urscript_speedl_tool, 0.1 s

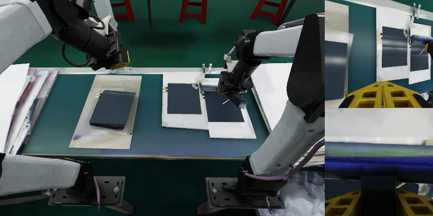R 248 507 433, -4 98 18, 100 4 1, 29. L -114 315 382, 43 81 39, 88 -47 0, 0. Camera 553, -1 82 58, 100 1 0

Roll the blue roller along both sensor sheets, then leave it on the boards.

speedl(in_tool([0.021, 0.003, 0.013, 0.01, 0.04, 0.00]), a=5) # right
rq_move(255) # right
speedl(in_tool([0.000, 0.000, 0.000, 0.00, 0.00, 0.00]), a=5) # left
rq_move(255) # left
